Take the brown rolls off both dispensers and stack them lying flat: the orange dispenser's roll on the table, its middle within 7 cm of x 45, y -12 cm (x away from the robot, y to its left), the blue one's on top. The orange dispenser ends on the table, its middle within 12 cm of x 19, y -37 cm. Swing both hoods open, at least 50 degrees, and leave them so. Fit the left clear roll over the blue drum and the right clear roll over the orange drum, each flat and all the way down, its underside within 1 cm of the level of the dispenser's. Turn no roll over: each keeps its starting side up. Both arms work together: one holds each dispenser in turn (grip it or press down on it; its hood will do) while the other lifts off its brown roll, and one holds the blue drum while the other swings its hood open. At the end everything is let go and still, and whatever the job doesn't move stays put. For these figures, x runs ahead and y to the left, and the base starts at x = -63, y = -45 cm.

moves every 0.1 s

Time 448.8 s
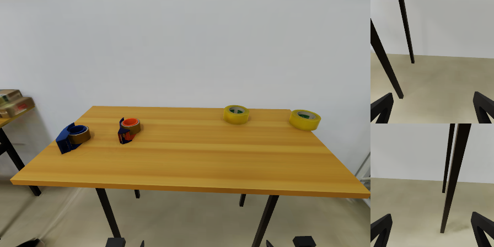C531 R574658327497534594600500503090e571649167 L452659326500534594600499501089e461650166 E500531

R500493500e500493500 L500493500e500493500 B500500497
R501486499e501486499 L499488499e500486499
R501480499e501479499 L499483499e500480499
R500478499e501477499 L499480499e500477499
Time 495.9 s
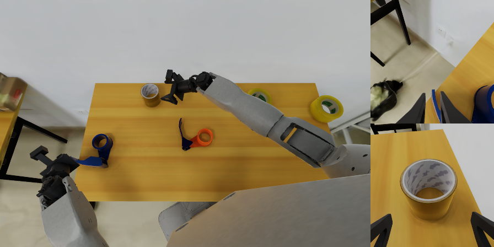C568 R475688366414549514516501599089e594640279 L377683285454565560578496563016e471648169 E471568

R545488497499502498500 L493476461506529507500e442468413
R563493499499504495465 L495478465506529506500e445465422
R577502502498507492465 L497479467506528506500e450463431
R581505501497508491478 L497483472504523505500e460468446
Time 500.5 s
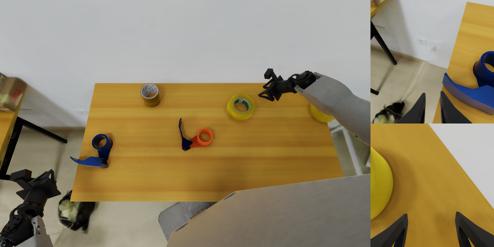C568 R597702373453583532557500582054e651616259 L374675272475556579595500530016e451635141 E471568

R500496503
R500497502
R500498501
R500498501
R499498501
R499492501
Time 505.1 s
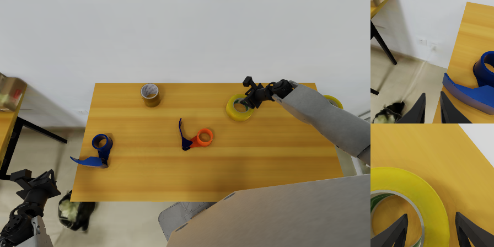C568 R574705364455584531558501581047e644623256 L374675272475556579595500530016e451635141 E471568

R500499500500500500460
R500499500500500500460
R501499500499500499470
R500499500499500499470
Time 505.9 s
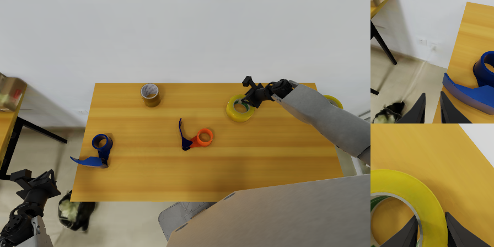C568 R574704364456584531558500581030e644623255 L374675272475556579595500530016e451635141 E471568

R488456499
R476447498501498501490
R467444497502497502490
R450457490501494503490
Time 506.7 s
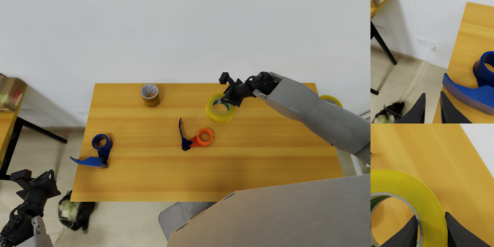C568 R540684353449583523545503589030e641624262 L374675272475556579595500530016e451635141 E471568

R431483492502491505490
R428484490502491505490
R426485488501490505490
R427486488501490505490e464513525
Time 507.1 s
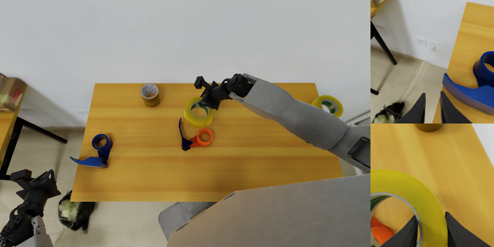C568 R514682347443580517533503594030e629630269 L374675272475556579595500530016e451635141 E471568

R429486489501491505490e462511525
R430484491502491505490
R429484491502491505490
R427485489501491505490
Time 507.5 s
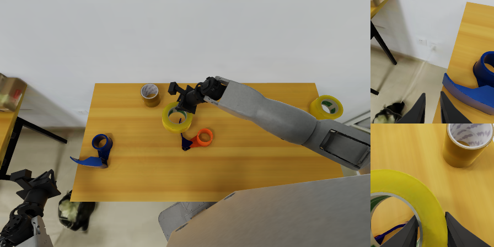C568 R491681342439578512522503598030e616634277 L374675272475556579595500530016e451635141 E471568

R426485486501490506490
R426485487501490506490
R426485487501490506490
R426484487501491505490
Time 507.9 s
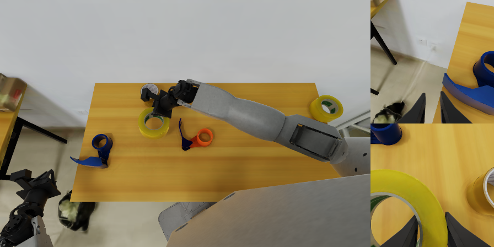C568 R465680335435576503508503600030e597638283 L374675272475556579595500530016e451635141 E471568

R425483486501490505490
R424483485500490506490
R424483485500490506490
R425483485501490506490
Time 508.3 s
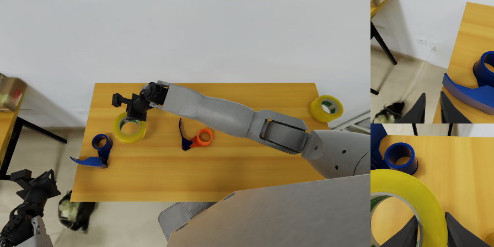C568 R436678328431572494494502600030e573637288 L374675272475556579595500530016e451635140 E471568

R425483484501490505490
R428483484500490505490
R431483485500491505490
R441486487500492505490
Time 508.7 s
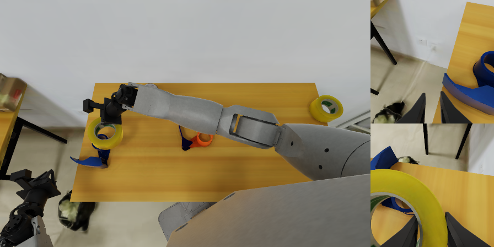C568 R414677323430570486482502598030e553633291 L374675272475556579595500530016e451635140 E471568

R451491488501494504490
R468504491500496503490
R481515495500498502490
R492516497
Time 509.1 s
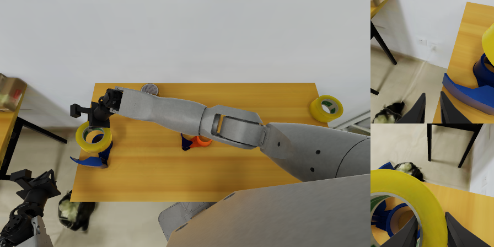C568 R401681319429568483477500597030e540630289 L374675272475556579595500530016e451635140 E471568

R496511498
R496500499
R494493498
R493490497
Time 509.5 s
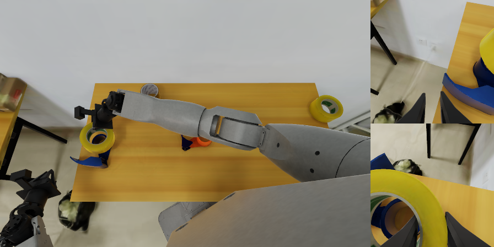C568 R402685320429568484477500597030e540630289 L374675272475556579595500530016e451635140 E471568

R494491497
R495492498
R497494499
R499496500
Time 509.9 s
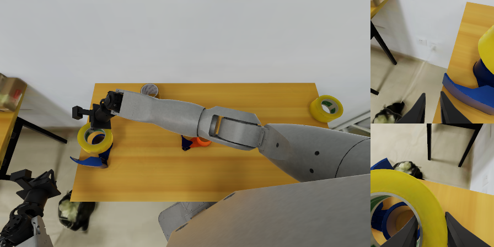C568 R400683319428567483477500597030e539630289 L374675272475556579595500530016e451635140 E471568

R500498500
hold
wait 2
R504502502498500500490
R507506503497499501490
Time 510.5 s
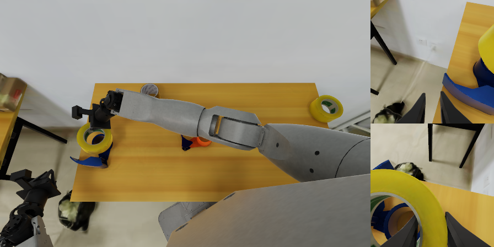C568 R400683319427566481476501597030e539630289 L374675272475556579595500530016e451635140 E471568

R508515505497500501490
R508524505
R504524502499501497490
R498517499500500495490
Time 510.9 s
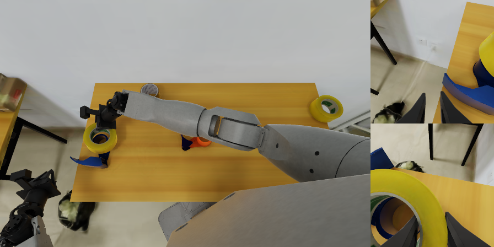C568 R403691321428567480477504597030e538629288 L374675272475556579595500530016e451635141 E471568

R490509495502499494490
R486503495503499492490
R489504497503500489490
R493507499503500487490
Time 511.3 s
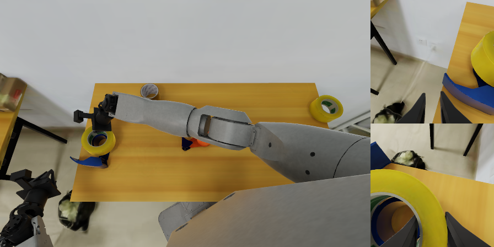C568 R399694319437575482476504597030e531626288 L374675272475556579595500530016e451635141 E471568

R496511500503500488490
R498513501503500489490
R499513500502500494490
R500511499501500497490
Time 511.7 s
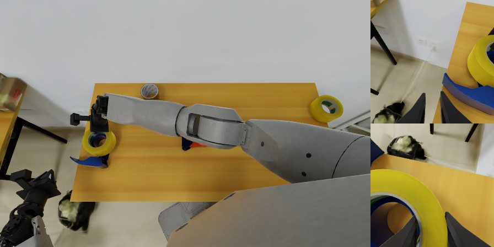C568 R398697319445582484477503597030e524622288 L374675272475556579595500530016e451635141 E471568

R502508500e498496503
R503505501e500496504
R502501503
R502500506
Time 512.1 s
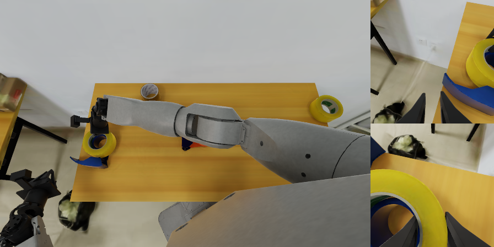C568 R397699318446582484476504597030e523621288 L374675272475556579595500530016e451635141 E471568

R503501505
R503502504
R503501503
R502501503
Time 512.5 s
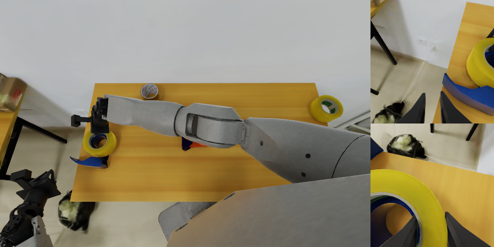C568 R398699319446583484476503597030e523621288 L374675272475556579595500530016e451635141 E471568

hold
hold
hold
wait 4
R500499500500500500521
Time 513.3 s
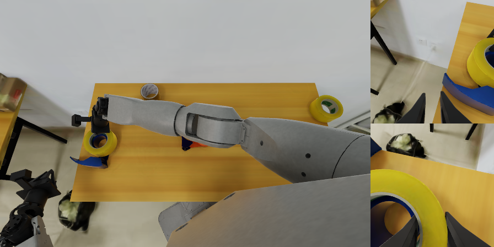C568 R398700319446583484477503597030e523621288 L374675272475556579595500530016e451635141 E471568

R500499499500500500521
R500499499500500500519
R501501499
R503503499
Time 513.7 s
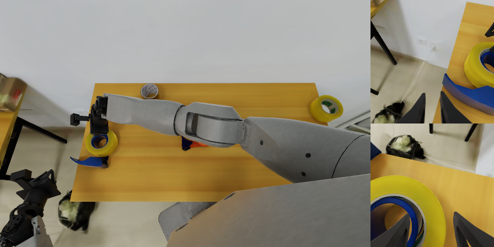C568 R397698320446582484477503597049e523621289 L374675272475556579595500530016e451635141 E471568

R502502498
R502502499
R501493500
R501486500
R503472500
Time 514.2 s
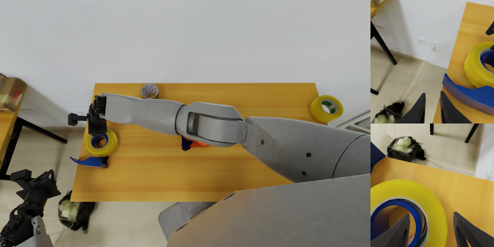C568 R397694319445582484476503597049e525621290 L374675272475556579595500530016e451635140 E471568

R506463502
R519464506500502500500
R531470508500504500500
R552487510500506499505
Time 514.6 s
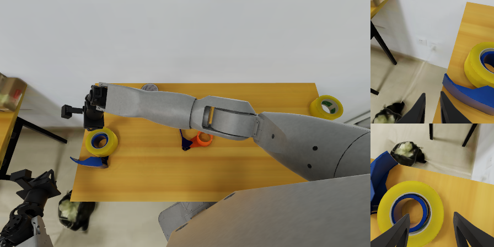C568 R402678319444581485478502598050e537624294 L374675272475556579595500530016e451635140 E471568

R568504510500507498505
R579511509500508498500
R583511510500509498500
R583507510500509498500e580515494
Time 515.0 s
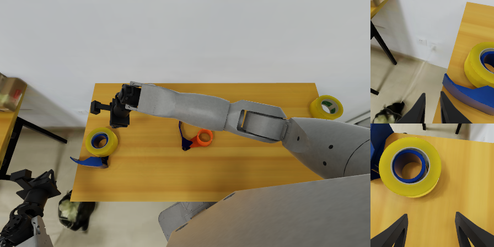C568 R428680323443582491489503599053e562632294 L374675272475556579595500530016e451635140 E471568

R583506508500508499500e579510491
R583506508500508499500e578506488
R585506509500509498500e577502485
R585508507500509497500
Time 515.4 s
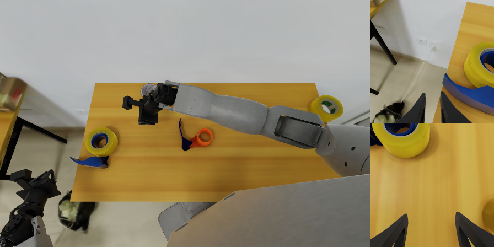C568 R457680328442582498500503600053e589635290 L374675272475556579595500530016e451635140 E471568

R582508506500508498500
R579507505500507498500
R578507504499507498500
R577506504500507498500
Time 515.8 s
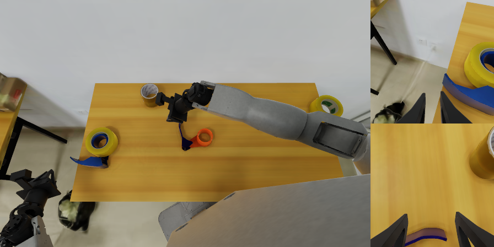C568 R486681331443582504511503599053e614632283 L374675272475556579595500530016e451635140 E471568

R577506504500508498500
R578506503500508498500
R580505503499508499500e564465480
R584505504500508499500e565458482
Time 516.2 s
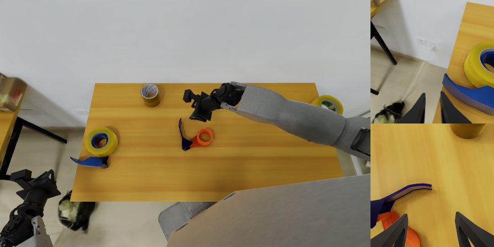C568 R507682334444582509520503598053e632625276 L374675272475556579595500530016e451635141 E471568

R589505506500508498500e565452482
R591504507500508497500e562449480
R594504504500509498500e560444479
R599504505500509498500e560438478
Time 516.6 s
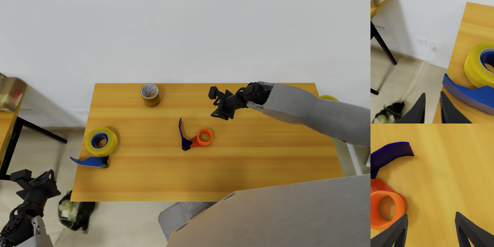C568 R533683338445583515530503595053e650612270 L374675272475556579595500530016e451635141 E471568

R607504505500510498500e559432476
R603503506500510498500e553434477
R597502505500509498500e547438478
R607501506500510498500e547435474
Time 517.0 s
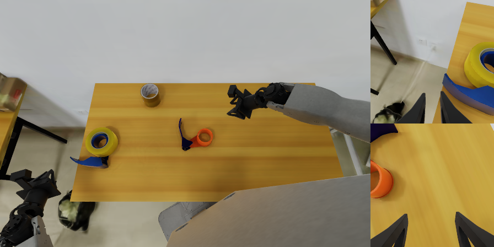C568 R551683339447583518536503593053e660602266 L374675272475556579595500530016e451635141 E471568

R618502508500511498500e545436466
R629501510500513498500e542441456
R642502510500514498500e537450443
R653502511499515498500e532459433
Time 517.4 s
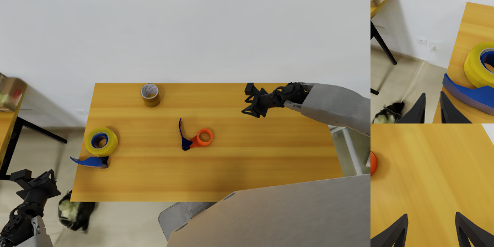C568 R568683342448583522542502591053e667595259 L374675272475556579595500530016e451635141 E471568

R664502511499517498500e526467425
R674502511500518498500e520476421
R681503509499518497500e514484420
R684504507499519497500e508491424
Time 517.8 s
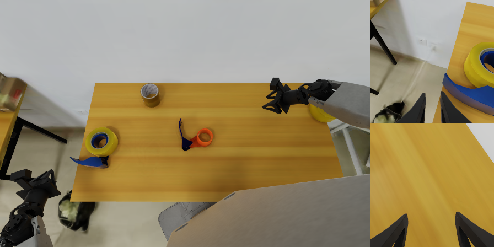C568 R595682348450582528551502586053e670591247 L374675272475556579595500530016e451635141 E471568

R681505505499519497500e503497433
R664507499498518497500e497504448
R631510494498515497500e493510467
R590510495498511499500
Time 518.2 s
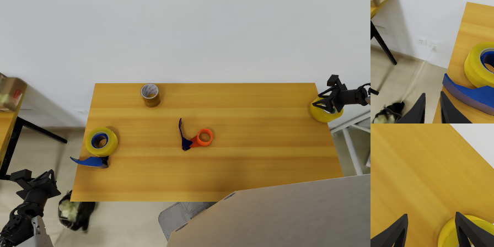C568 R651685348460584536567501574053e670593231 L375675272475556579595500530016e451635141 E471568

R565505503499508501500
R568498512501508500500e491516507
R566496514502507498500e488521510
R559499511501507500500
